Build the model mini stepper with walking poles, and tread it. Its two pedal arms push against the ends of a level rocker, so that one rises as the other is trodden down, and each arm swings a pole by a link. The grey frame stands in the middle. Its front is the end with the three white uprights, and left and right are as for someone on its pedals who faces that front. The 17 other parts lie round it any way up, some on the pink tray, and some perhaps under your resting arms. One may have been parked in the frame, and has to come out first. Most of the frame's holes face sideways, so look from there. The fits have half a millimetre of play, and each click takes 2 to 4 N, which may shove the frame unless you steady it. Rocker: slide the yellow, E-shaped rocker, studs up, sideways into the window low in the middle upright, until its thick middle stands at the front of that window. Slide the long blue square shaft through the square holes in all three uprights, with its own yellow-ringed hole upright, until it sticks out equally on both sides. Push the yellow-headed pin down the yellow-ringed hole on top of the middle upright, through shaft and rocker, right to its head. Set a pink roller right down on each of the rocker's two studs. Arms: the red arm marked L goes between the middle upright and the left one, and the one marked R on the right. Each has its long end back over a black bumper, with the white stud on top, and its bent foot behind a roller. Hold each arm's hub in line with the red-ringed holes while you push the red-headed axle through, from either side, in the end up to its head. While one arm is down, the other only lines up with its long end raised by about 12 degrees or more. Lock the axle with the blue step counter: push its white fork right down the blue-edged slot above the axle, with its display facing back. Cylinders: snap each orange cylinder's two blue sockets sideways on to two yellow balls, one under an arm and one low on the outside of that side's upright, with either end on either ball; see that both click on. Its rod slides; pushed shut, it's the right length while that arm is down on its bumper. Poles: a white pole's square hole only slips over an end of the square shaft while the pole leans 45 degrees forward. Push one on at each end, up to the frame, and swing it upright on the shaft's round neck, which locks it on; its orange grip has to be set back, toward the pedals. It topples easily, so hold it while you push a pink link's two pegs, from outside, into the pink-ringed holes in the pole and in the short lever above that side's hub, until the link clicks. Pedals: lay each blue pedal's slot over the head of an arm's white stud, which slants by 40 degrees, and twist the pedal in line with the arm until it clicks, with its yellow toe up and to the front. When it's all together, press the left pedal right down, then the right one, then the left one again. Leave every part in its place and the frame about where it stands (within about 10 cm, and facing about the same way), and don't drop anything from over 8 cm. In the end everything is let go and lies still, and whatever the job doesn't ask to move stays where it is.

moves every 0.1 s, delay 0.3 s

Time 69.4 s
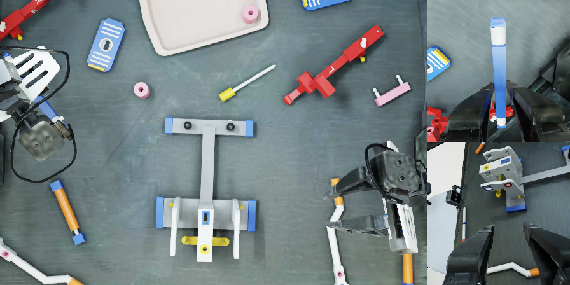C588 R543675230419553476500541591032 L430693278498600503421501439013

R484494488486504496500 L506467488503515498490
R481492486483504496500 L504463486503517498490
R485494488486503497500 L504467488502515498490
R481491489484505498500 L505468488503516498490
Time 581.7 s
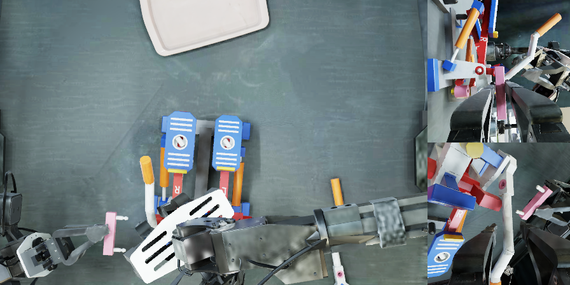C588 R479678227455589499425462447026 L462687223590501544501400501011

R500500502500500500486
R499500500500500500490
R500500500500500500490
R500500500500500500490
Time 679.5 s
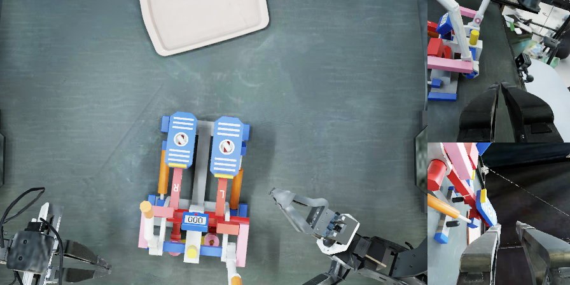C588 R524677239414504550502401513017 L464679209587540472489461408000

R513496527487519497483 L517470524488496515500
R513497525486518497483 L513473532490494516500
R508499516490512498494 L509480525497496509500
R508499512489511498500 L505483526499495508500
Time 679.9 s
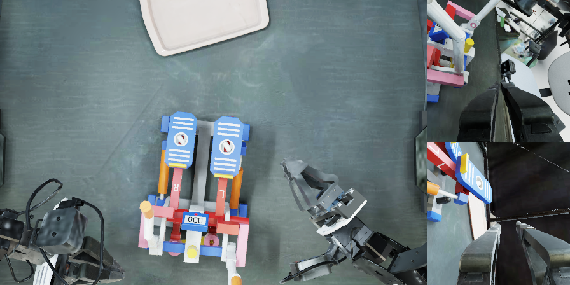C588 R529675250428515568504403525012 L470672210580547464499441419000

R511500512487513497500 L503483528499493509500
R514499512484515497500 L502483538499489510500
R515500511483515497500 L500483543500487511500
R514501506482513498500 L500486544500487512500
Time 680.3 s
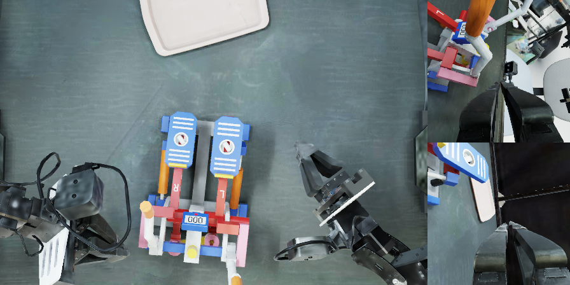C588 R533675256441527576506408538000 L471668219574558466515436424000

R512501504481512498500 L502490544499486513500
R506500501487508499500 L504492530499491508500
R503499498487507500500 L512499525496492507500
R503500496486506499500 L520506525493492509500
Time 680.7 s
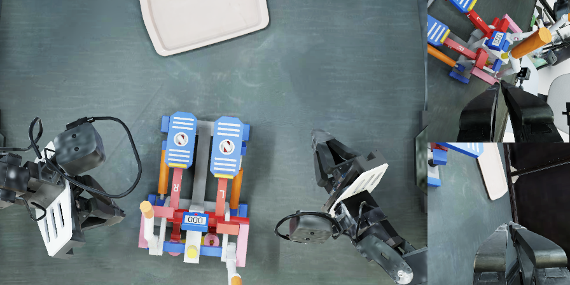C588 R540675260456545578511417554000 L470665233568569476537439429000

R502499497487505500500 L520505525493492508500
R497501496487505501500 L523507524492493506500
R493502493486505501500 L526509523490495505500
R491502493486505501500 L527509523490495504500
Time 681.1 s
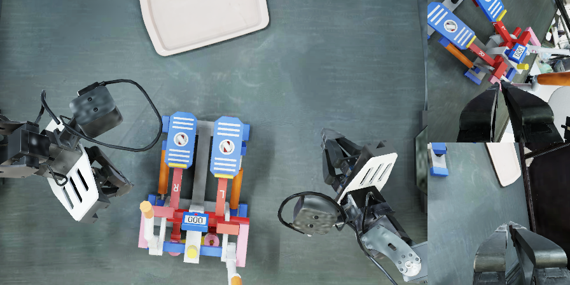C588 R543675260464558573515427566000 L473668242561577479552442437000

R483505492484506502500 L527510525489494504500
R475506491482506503500 L528510525488493503500
R478506494487504502500 L521504520491495501500
R472506495487505504500 L518502519493496500500
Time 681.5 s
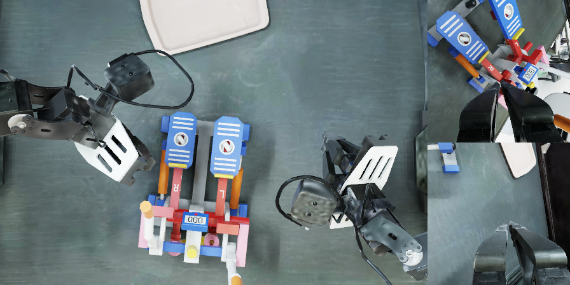C588 R543677259468569565521438576000 L480674250555579474561440448000

R465506494484506506500 L518503519493496499500
R458505497482507508500 L514500514495497499500
R454503498481508509500 L510494510497498498500
R453502501482508510500 L507491503499500497500
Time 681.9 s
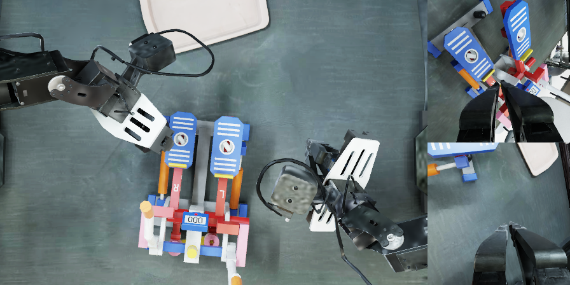C588 R537679256470579554529454584000 L486680256553579469567438459000

R456499503484507511500 L506490502500500497500
R464497504489505509500 L505490503500500497500
R469495504492503508500 L505490504501500497500
R473495505493502507500 L504492503
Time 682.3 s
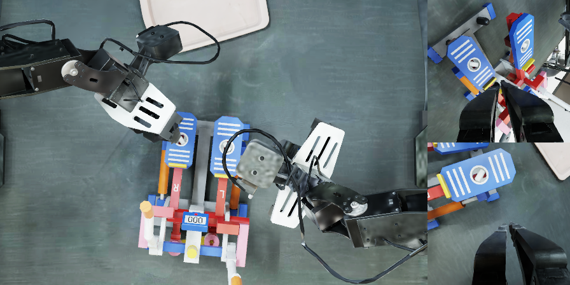C588 R524681255468586539542476588000 L488682259553578467569437463000

R475495506494502507500 L502494501
R478495506495502506500 L501495501
R482495504497501504500 L500498501
R484496504498500504500
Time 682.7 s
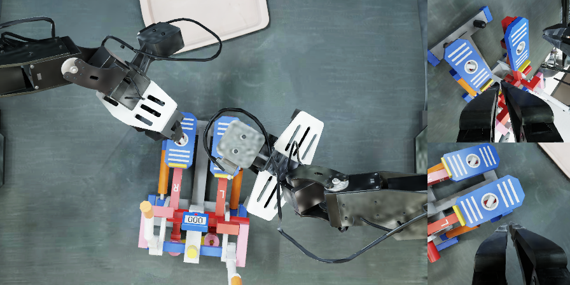C588 R516681256463588531548490587000 L489680259555577467567436462000

R484495505498500504500
R483494506498500505500
R483494506498501505500
R484495506498501504500
